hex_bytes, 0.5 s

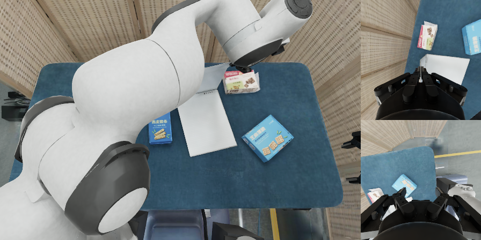R 473 555 84, -1 100 0, -14 -1 -99, 85. L 195 585 441, -10 95 29, 30 31 -90, 4. Camera 873, 1 94 35, 100 -1 0

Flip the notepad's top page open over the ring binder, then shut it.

8008008008008008000047FCACC87681E7F87FDFFC
